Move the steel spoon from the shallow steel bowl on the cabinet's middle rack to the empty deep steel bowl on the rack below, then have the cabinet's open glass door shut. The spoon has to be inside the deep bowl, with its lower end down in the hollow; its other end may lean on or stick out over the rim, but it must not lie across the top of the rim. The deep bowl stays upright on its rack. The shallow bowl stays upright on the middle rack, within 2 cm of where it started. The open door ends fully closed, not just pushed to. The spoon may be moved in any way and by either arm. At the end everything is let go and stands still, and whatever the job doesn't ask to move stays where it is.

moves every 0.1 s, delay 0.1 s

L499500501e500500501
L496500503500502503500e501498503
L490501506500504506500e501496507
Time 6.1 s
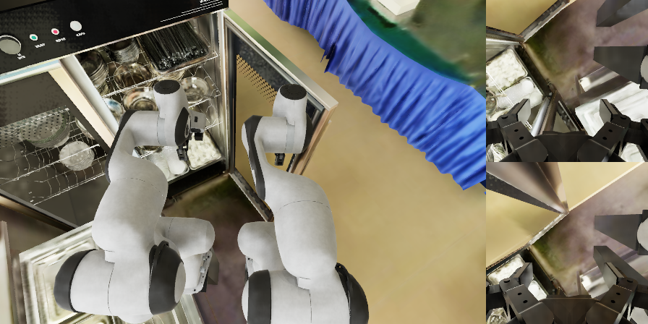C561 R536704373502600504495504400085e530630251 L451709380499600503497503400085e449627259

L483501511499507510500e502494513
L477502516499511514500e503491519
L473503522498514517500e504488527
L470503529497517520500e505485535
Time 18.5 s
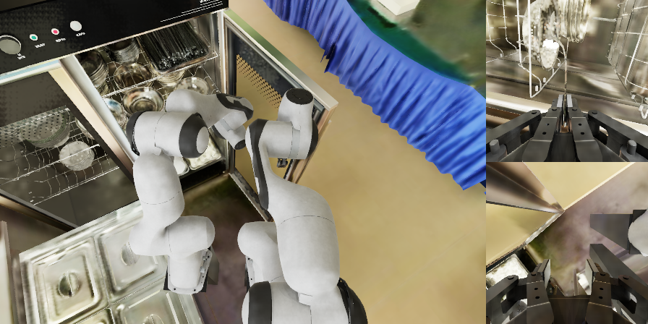C561 R539703366499600502493502400038e530634244 L473733470464516592481402510003e454635346

R538498463504500504469 L498497448497496499497
R541500470504500505483 L491503451497495499497
R538502477503500505500 L488505458498495498497
R540503485502500506500 L483514464498495497497
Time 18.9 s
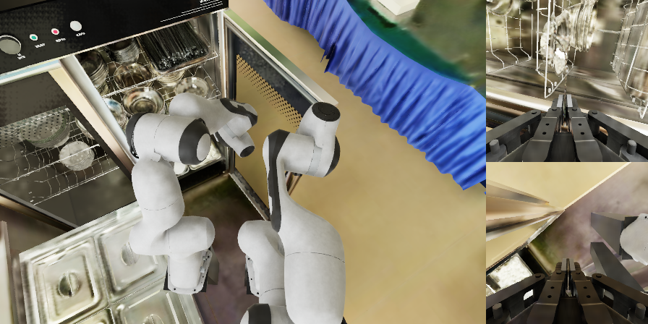C561 R548701357495600506492506401001e528643235 L475735459461521590479403513003e456632341

R542504491502500507500 L479520468499495497497
R540504495502499507500 L477521472499496497497
R542504506502500508499 L471526476499496497497
R544504515502500509499 L466530481498495496497
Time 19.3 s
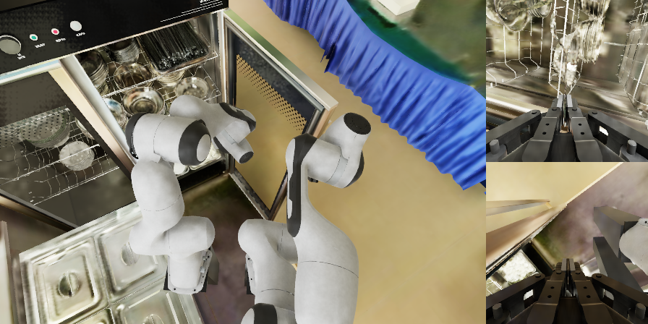C561 R561701353486598511489509401001e528644233 L470742451457525587477404516003e456631340

R546506522501501509499 L464533485499496496497
R547508528500501509499 L461533488499497496497
R546509533499500509499 L461533489499498497497
R541508536499500510499 L461530490500499497497
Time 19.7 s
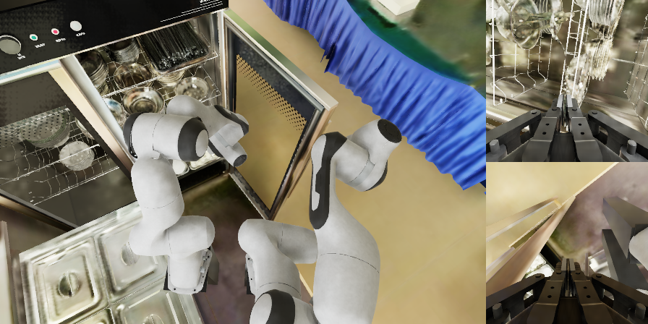C561 R573702356477596517486514402001e533640238 L460751448453529583473405517003e453633343

R536506541500500511499 L459527490500499498497
R533506544500500511499 L458524491
R532505545500500511499 L457522491500500498497
R528506547501500511499 L456521491
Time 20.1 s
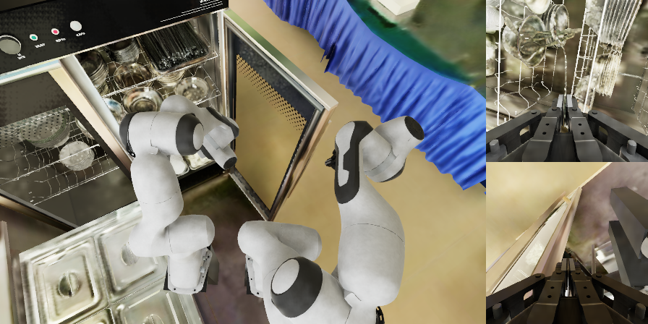C561 R584703365467592521483516403001e541631250 L447759447450530581472406518003e449636347

R525506548501500510499 L456520490500501497497
R522506549501500509499 L456520490500501497497
R516505550501500509499 L456521490500501497497
R512505552501500509499 L457521490499501496497
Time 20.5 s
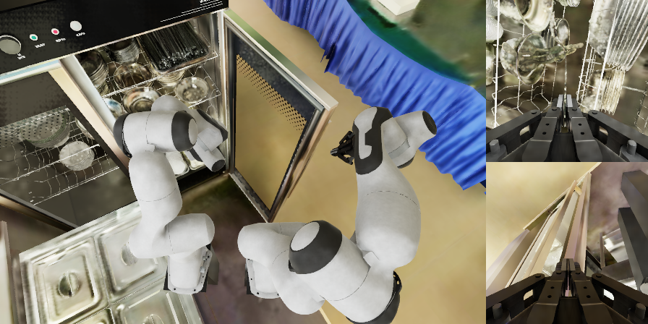C561 R590704376458588524480517404001e549626263 L435764447449530581472406517003e445639350

R509505549501500508499 L460521491499501496497
R507506537499499505499 L471516493499501496497
R504505532499499504499 L476514495499502497497
R501503527499499504499 L481512498500502497497
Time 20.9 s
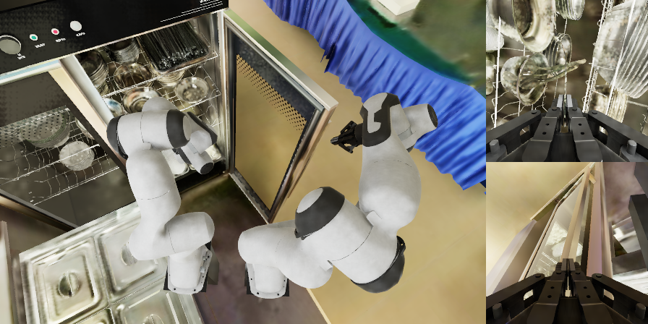C561 R592704389451582528476518405001e552622278 L422769445449531580471406517003e440641352

R499502525500499504499 L483511499500502496497
R499502522500499504499 L483511499500502496497
R499503519500499503499 L485510499499502496497
R499503516 L487509499499501497497
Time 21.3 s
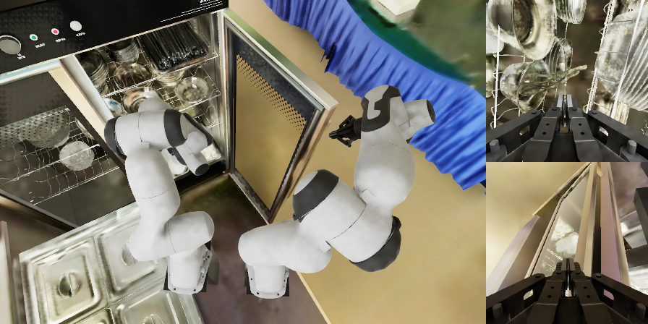C561 R592704396448580530475518405001e552621287 L416771444449531580471406517003e437642353

R500503514499498502499 L489509499499501497497
R499503513 L490508499500502497497
R500503513499498502499 L491508499500502497497e503502503
R500504513 L490508498500502497497e503502503
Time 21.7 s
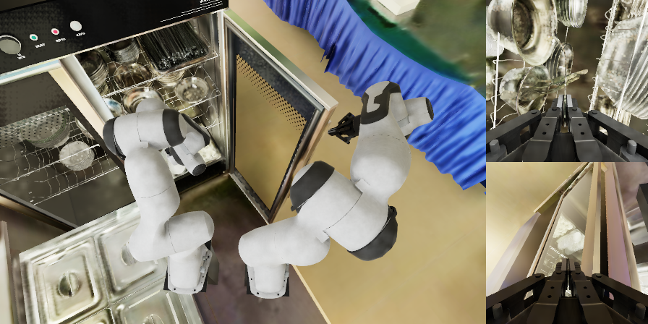C561 R591704400445578530474518405001e551620292 L412773444448531580471406518003e436643353

R500504510 L493507499499502497497
R501504507 L498505500499502497497
R501503505 L501504501500502497497
R501502504 L502503501500503497497
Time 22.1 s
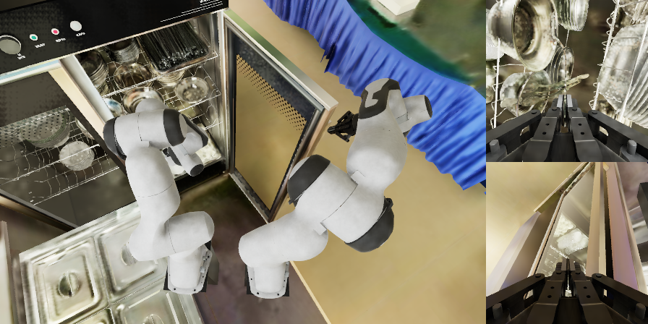C561 R591705402445578530474518405001e550620296 L410774444448531579470406518003e436644354

R501502503 L502503500500502497497
R500502503 L501503500500502497497
R501503503 L501502500
R501503503 L501501500
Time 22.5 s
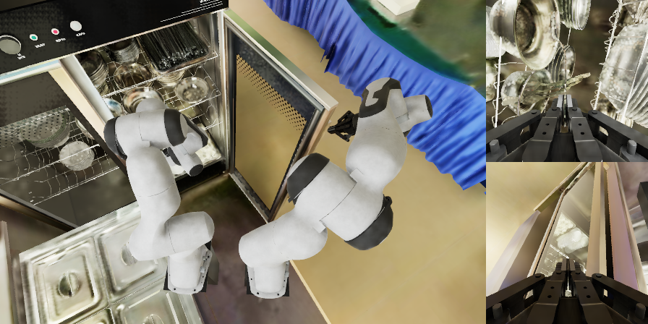C561 R591704402444578530475518405001e550620297 L410775444449532580469407518003e436644354

R500502502
hold
hold
hold
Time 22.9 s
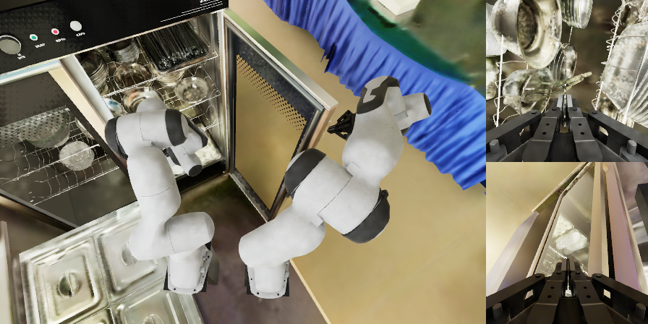C561 R591705403445578528476517405001e549620300 L410775444450533580468407518003e437644354

R500499499
R500499499
R499499499
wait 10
L495509510
L490518521
L489520522
L486531527
L485537529
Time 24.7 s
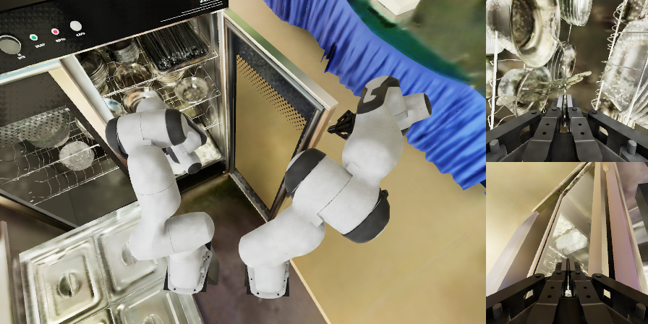C561 R591705403445578528476517405001e549620300 L409776448451532581468407518003e436646356

L488534524
L488535522e498533524
L488532519e500531521
L490527517
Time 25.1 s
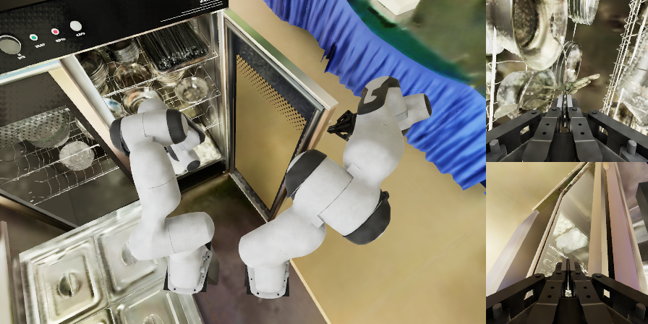C561 R591705403444578529476518405001e549620299 L406783454450533580468407518003e434653361

L493525514
L495523510
L496522507
L497518504e508516511
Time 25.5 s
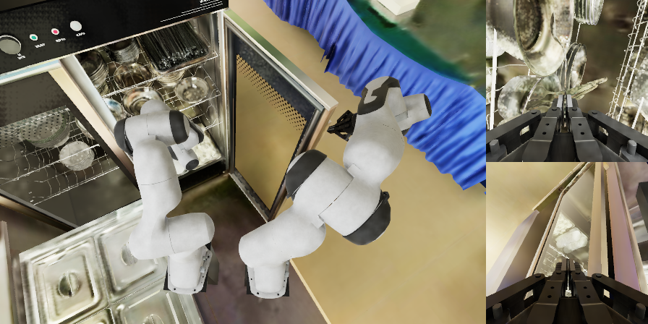C561 R591705403444578529476518405001e549620299 L403788458450533580468407518003e435659365

L497517503e510514510
L498516503
L499516504
L498517503
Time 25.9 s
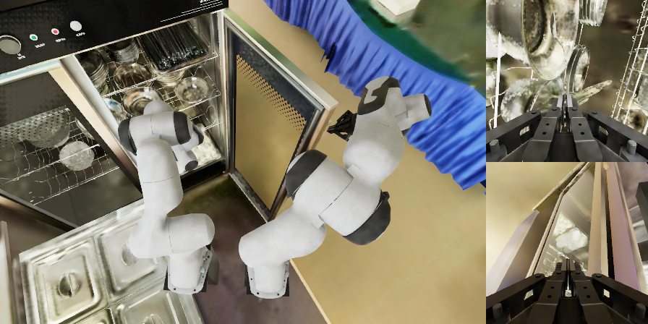C561 R591705403444578529476518405001e549620299 L402791458450533580468407518003e436661367

L497516503
L497514502e508512508
L499511502e508510507
L500509503500501500540
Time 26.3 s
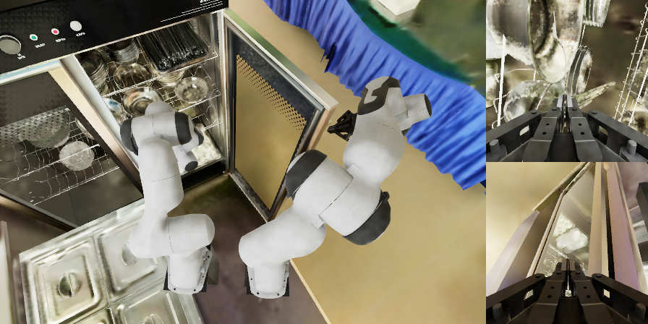C561 R591705403444578529475518405001e549620299 L401793458450533580468407519003e437663368

L502508503500501500540
L501508502500500500540
L500508501500500500540
L500507500500500500532
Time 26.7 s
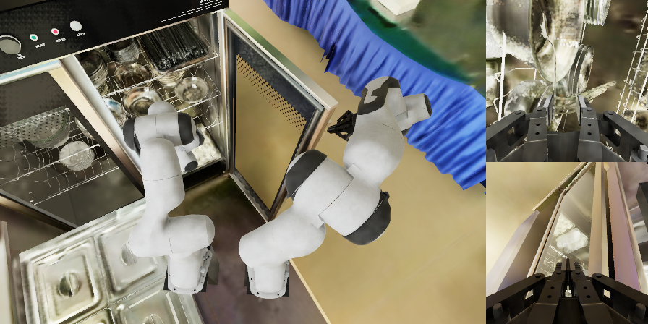C561 R591705403444578529475518405001e549620299 L402794459451533581468407519029e438664368

L499504500500500500519
L500501500500500500506
hold
L500497500
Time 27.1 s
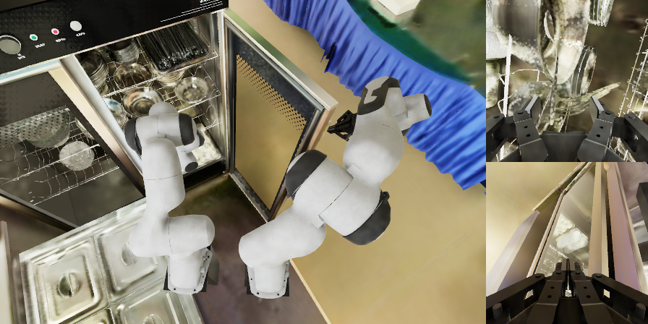C561 R591705403444578529475518405001e549620299 L401796459451533580468407519061e438665369

L500498500
L500498499
L500498499
L500498499
L500498499
L500498499
L500498499
L500498499
L500498499
L501498499
L501498499
L501498499
L501498499
L501498499
L501498499
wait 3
L501500498
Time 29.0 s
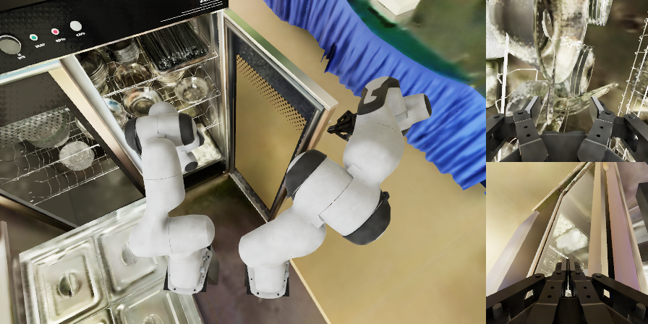C561 R591705403444578529475517405001e549620299 L401795459451533581468407519061e438665369

L501500498
hold
hold
hold
hold
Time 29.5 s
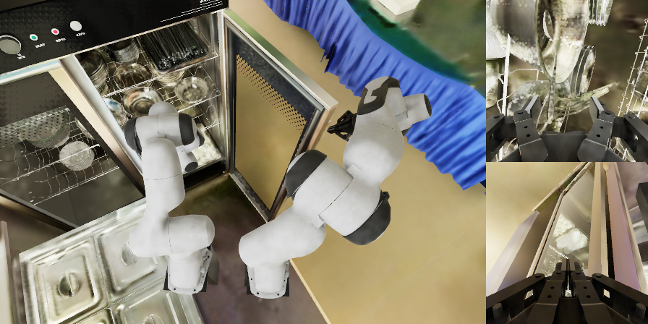C561 R591705403444578529475517405001e549620299 L402795459451533581468407519061e439665369

hold
R494499496 L509498488
R488499492 L517496476
R484498490 L523494469
R479495486502500502499 L522484465
R477492483503500503499 L519474463502497500500e518469484
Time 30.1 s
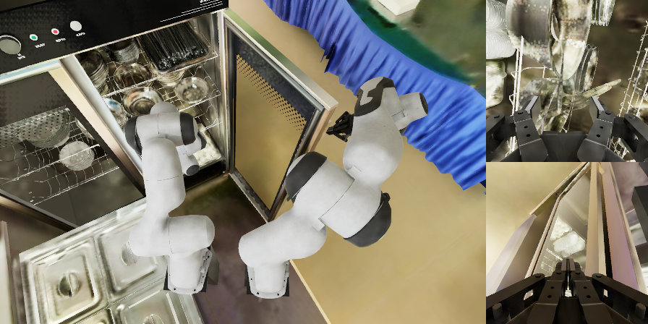C561 R590707402446580526476515404001e549620298 L405796454452535581468408521061e440663368

R475491481503500504499 L515467462502496500500e519464480
R472492477502498504499 L508463460501494500500
R470494473501496504499 L502463457500492500500
R468497470500495503499 L496464455500491500500
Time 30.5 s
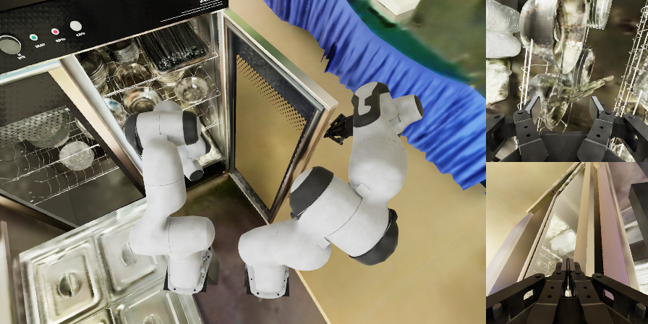C561 R584706398445580525477514404001e551621288 L411789442451536580466408521061e444653363

R473497475500496503499 L494473467501492501500
R471498472499495504499 L492475467500492501500
R469499470498494504499 L491475465500491500500
R466499466497492503499 L490474461499490500500
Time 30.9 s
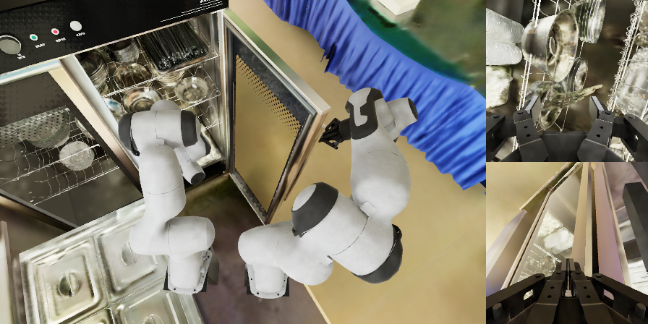C561 R578706392444580522481513403001e551622280 L410782431447538576464409520061e445644355

R471499471497493503499 L492477469499492500500
R468499470497493503499 L493475468499492500500
R467500468497493503499 L492474466498492500500
R464500466496492503499 L491472461498491500500
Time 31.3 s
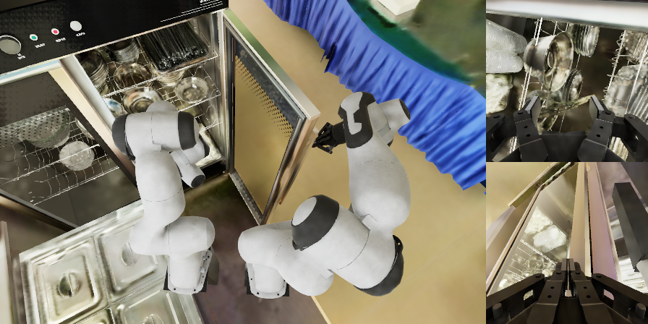C561 R570707386443581515487509401001e551623275 L408776421442539571461410518061e445637348

R470499471497494503499 L492477469498493500500
R468499470497493503499 L492475468498492501500
R467500469497493502499 L491473466497492501500
R464500467496492502499 L491471462496491501500
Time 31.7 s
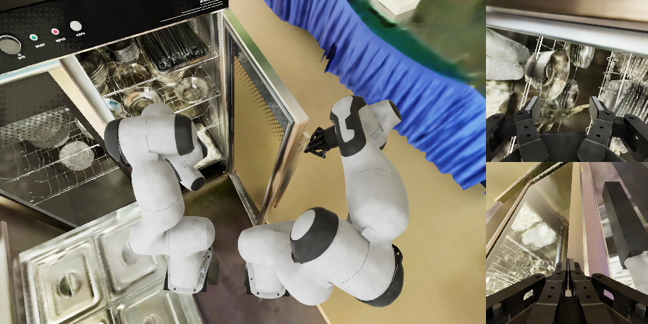C561 R563708380442581508493505400001e550624270 L407771411438542567458411517061e446631340

R469499472497494502499 L492475471497493501500
R467500471496493502499 L491473469497493501500
R466500470496493502499 L490472466497492500500
R463500469496492501499 L488471461497491500500
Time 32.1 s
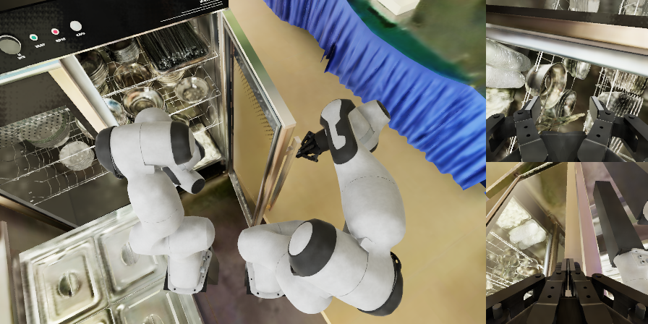C561 R554708375442582501500501400001e549625265 L405766401435544562456412516061e446626330

R470500473497494502499 L489475470497492501500
R467500473497494501499 L484475469497492501500
R465501472497493501499 L479476468497491500500
R461500472496492500499 L474477464497490500500
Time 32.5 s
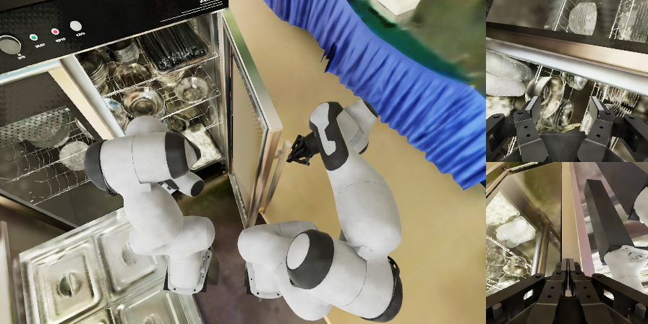C561 R547709371443582495505498400001e549626262 L404761392432546557454413515061e446622319

R458501471496492500499 L468478462496489500500
R456501471496491500499 L464480463496489500500
R455501472496491500499 L461482464496489500500
R464500478497493502499 L469485475497492500500
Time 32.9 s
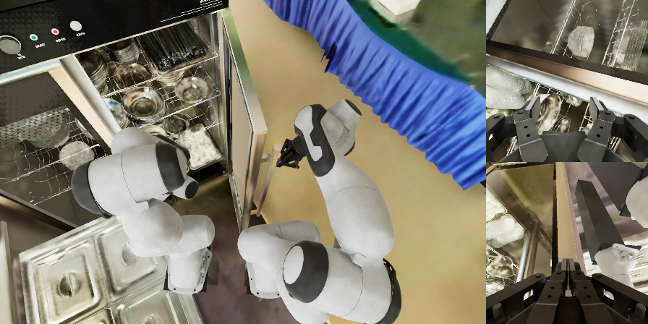C561 R536710365447584487513493401001e548627259 L395757380428550548450414514061e445619307

R463499480497494503499 L468486476497492500500
R460498481498495503499 L466486475497493500500
R455497481498495504499 L461486471497492500500
R460496483499496504499 L467487477497494501500
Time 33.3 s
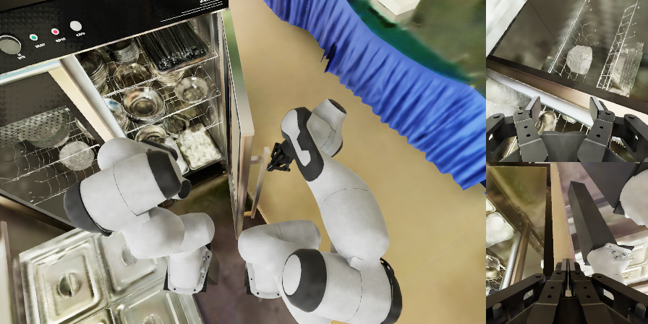C561 R529712362450584482518490402001e548628257 L388756373425552541447416511061e444619300

R457497483500497505499 L466486475497494501500
R455498483501498506499 L465486474497494501500
R451498484501499506499 L461486469497492500500
R459498486501500506499 L467487475497494501500
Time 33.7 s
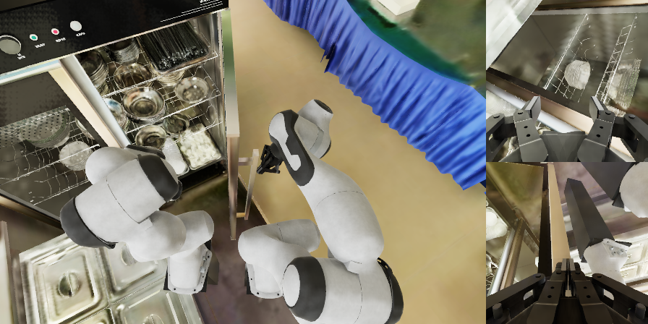C561 R518712359451584479522489403001e548629255 L379754364423555533445417509061e444619294

R457498487502500506499 L465485475497494501500
R456498487503501507499 L462485474497493501500
R452498487504501508499 L457484470496492500500
R459498489504501507499 L462485477496494501500
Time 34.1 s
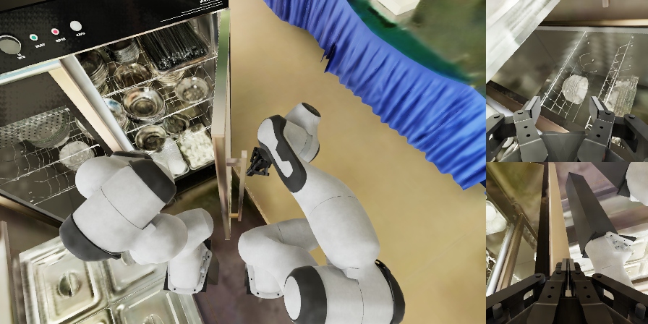C561 R509713357450584480522490403001e549631253 L371754355422557526442418506061e444619290

R458498489504501507499 L459484476496494501500e504500497
R456498489504502507499 L457484475496494501500e502500500
R452497489504502507499 L453485470496493500500
R460497490503501506499 L460486477496494501500
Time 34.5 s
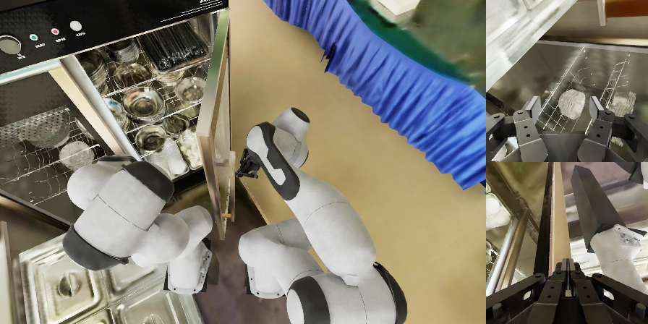C561 R499713356448584484521494402001e550632251 L363752348421559519440420504061e445619288

R459498491503501506499 L459487475496494501500
R458498492503501507499e507505496 L457488472495493500500
R453498492503502507499e507503499 L453489467494492499500
R462498493503501506499 L458491473495494500500
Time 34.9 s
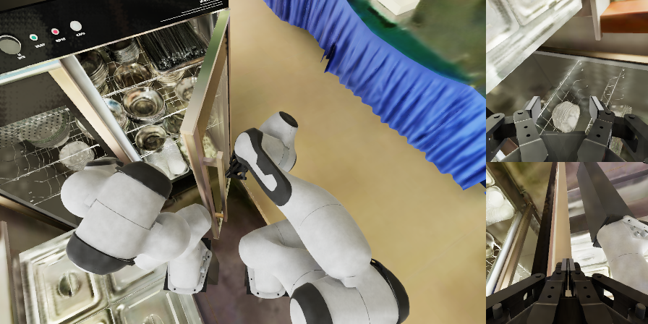C561 R488714356446583487520498402001e552633250 L355749341421560513440420501061e445619287

R461498493503501505499 L457492470494493499500
R460498495502501506499 L455494469494492499500
R455498496502502506499 L451495464493491498500
R462499496501501506499 L457498470493492498500
